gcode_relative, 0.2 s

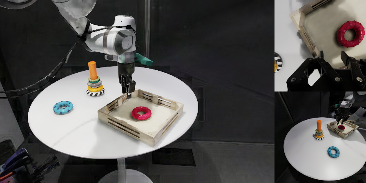R 667 85 98, -1 1 -100, -30 -95 -1, 51. Camera 179 -485 531, 61 62 -49, 71 -70 0

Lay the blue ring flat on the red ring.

G91 G1 X-40.4 Y40.0 Z-0.6 A0.0 B0.0 C0.0 S50.3
